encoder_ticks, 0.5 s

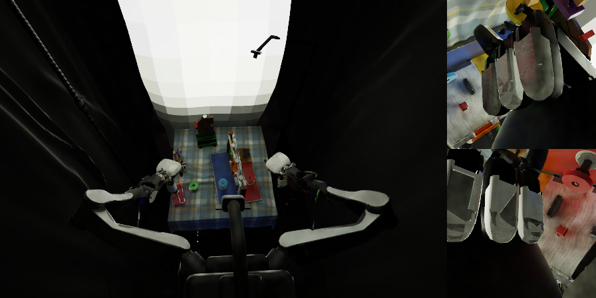R joints -43 -31 40 18 19 -84, 372 -228 84, -13 31 -94, -92 -39 0, 68, tips 39 122 72, 43 30 86, 26 79 3, 39 82 -12, 57 74 -22. L joints 56 -33 42 161 35 -121, 362 225 74, -13 -47 -87, 97 -25 -1, 59, tips 20 -115 83, 22 -34 89, 19 -76 14, 35 -76 4, 52 -75 -7. Camera -126 46 1162, 52 -3 -85, -4 -100 1
1556,1692,2506,2250,2261,1097,68,39,122,72,43,30,86,26,79,3,39,82,-12,57,74,-22,2690,1670,2529,3877,2446,670,59,20,-115,83,22,-34,89,19,-76,14,35,-76,4,52,-75,-7

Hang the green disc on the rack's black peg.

1556,1692,2506,2250,2261,1097,74,39,121,72,43,31,86,26,79,3,39,82,-12,57,74,-22,2731,1638,2520,3869,2502,660,65,20,-115,83,22,-35,89,19,-76,14,35,-76,4,52,-75,-7
